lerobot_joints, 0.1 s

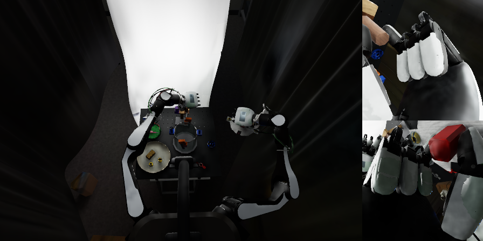R joints 34 -37 77 -154 78 27, 451 -340 216, -1 0 -100, -49 -87 1, 27, tips 40 97 68, 43 48 76, 23 76 1, 39 72 -12, 53 71 -25. L joints 2 -106 129 117 -52 -17, 605 -40 160, -15 -6 -99, 23 -97 2, 17, tips 34 -94 74, 36 -54 81, 15 -76 10, 31 -76 -4, 44 -76 -15. Camera -127 35 1157, 54 -3 -84, -4 -100 1
{"right_j1.pos": 34.1, "right_j2.pos": -37.4, "right_j3.pos": 77.4, "right_j4.pos": -153.9, "right_j5.pos": 78.1, "right_j6.pos": 26.5, "right_grip.pos": 28, "right_thumb_x.pos": 39.7, "right_thumb_y.pos": 96.9, "right_thumb_z.pos": 68.3, "right_index_x.pos": 43.3, "right_index_y.pos": 47.6, "right_index_z.pos": 76.5, "right_middle_x.pos": 23.1, "right_middle_y.pos": 75.8, "right_middle_z.pos": 0.6, "right_ring_x.pos": 38.7, "right_ring_y.pos": 72.2, "right_ring_z.pos": -11.8, "right_little_x.pos": 53.3, "right_little_y.pos": 71.1, "right_little_z.pos": -24.9, "left_j1.pos": 2.3, "left_j2.pos": -106.0, "left_j3.pos": 128.9, "left_j4.pos": 116.6, "left_j5.pos": -51.8, "left_j6.pos": -16.5, "left_grip.pos": 18, "left_thumb_x.pos": 33.7, "left_thumb_y.pos": -93.9, "left_thumb_z.pos": 74.3, "left_index_x.pos": 36.0, "left_index_y.pos": -54.3, "left_index_z.pos": 80.7, "left_middle_x.pos": 14.8, "left_middle_y.pos": -76.5, "left_middle_z.pos": 9.9, "left_ring_x.pos": 30.5, "left_ring_y.pos": -76.3, "left_ring_z.pos": -3.8, "left_little_x.pos": 43.9, "left_little_y.pos": -76.4, "left_little_z.pos": -14.7}

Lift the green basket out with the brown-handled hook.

{"right_j1.pos": 34.1, "right_j2.pos": -37.4, "right_j3.pos": 77.4, "right_j4.pos": -153.9, "right_j5.pos": 78.1, "right_j6.pos": 26.5, "right_grip.pos": 0, "right_thumb_x.pos": 39.9, "right_thumb_y.pos": 96.9, "right_thumb_z.pos": 68.2, "right_index_x.pos": 43.3, "right_index_y.pos": 47.5, "right_index_z.pos": 76.5, "right_middle_x.pos": 23.1, "right_middle_y.pos": 75.8, "right_middle_z.pos": 0.5, "right_ring_x.pos": 38.7, "right_ring_y.pos": 72.2, "right_ring_z.pos": -11.8, "right_little_x.pos": 53.3, "right_little_y.pos": 71.1, "right_little_z.pos": -24.9, "left_j1.pos": 2.4, "left_j2.pos": -107.1, "left_j3.pos": 130.5, "left_j4.pos": 117.0, "left_j5.pos": -53.1, "left_j6.pos": -16.5, "left_grip.pos": 0, "left_thumb_x.pos": 33.9, "left_thumb_y.pos": -94.2, "left_thumb_z.pos": 74.2, "left_index_x.pos": 36.0, "left_index_y.pos": -54.3, "left_index_z.pos": 80.7, "left_middle_x.pos": 14.8, "left_middle_y.pos": -76.5, "left_middle_z.pos": 9.9, "left_ring_x.pos": 30.5, "left_ring_y.pos": -76.3, "left_ring_z.pos": -3.7, "left_little_x.pos": 43.9, "left_little_y.pos": -76.4, "left_little_z.pos": -14.7}
